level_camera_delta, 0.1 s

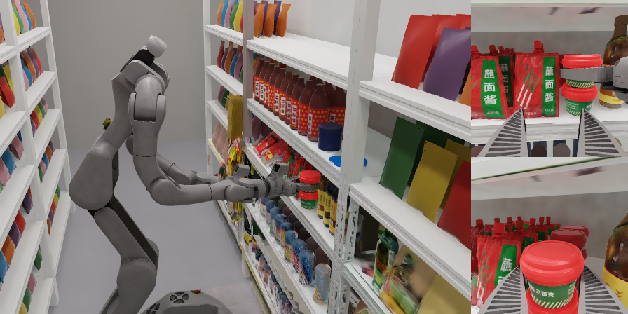R 311 752 1751, 81 15 57, 58 0 -82, 93. L 187 805 1802, 97 16 18, 18 1 -98, 93. Base. Camera 864, 0 34 94, 100 0 0

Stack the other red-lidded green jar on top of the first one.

R500500500500500500503 L500500500500500500501 B500500500
